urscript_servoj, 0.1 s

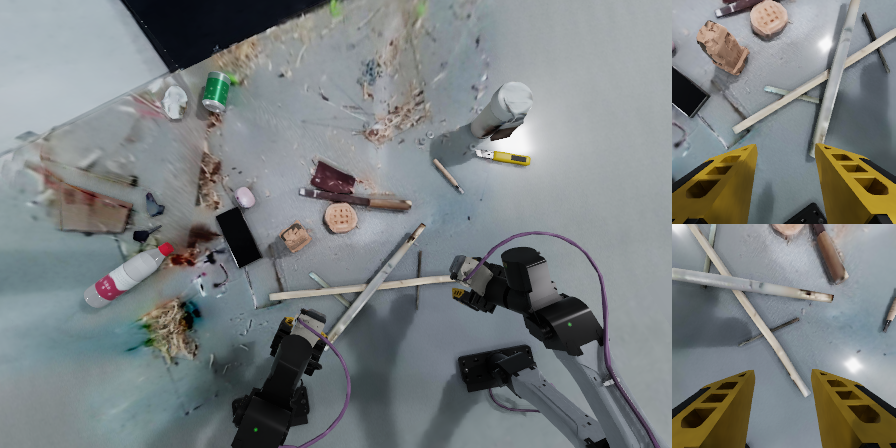R joints 12 73 62 -59 -16 -37, 258 -208 164, 26 34 -90, 79 -62 -1, 51. L joints -33 61 53 -54 1 1, 212 169 162, 39 -27 -88, -57 -82 0, 52. Camera 352 83 913, 11 -3 -99, -17 -98 1
servoj([0.2082, 1.2806, 1.0899, -1.0359, -0.2850, -0.6455]) # right
rq_move(116) # right
servoj([-0.5781, 1.0590, 0.9197, -0.9347, 0.0155, 0.0260]) # left
rq_move(112) # left

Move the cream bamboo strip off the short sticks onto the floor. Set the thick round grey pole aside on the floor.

servoj([0.3400, 1.4150, 1.0167, -0.8656, -0.3914, -0.8808]) # right
rq_move(118) # right
servoj([-0.7909, 1.1316, 0.7884, -0.6184, -0.0262, -0.0424]) # left
rq_move(113) # left
